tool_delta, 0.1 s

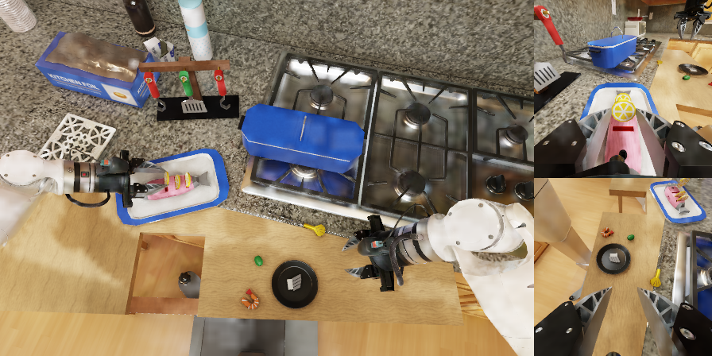R 182 727 120, -53 85 -3, -6 0 100, 42. L -269 777 333, 84 51 18, 21 0 -98, 37. Camera 849, 0 92 40, 100 0 0

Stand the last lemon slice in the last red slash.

R500500500500500500501 L495500502500500500490
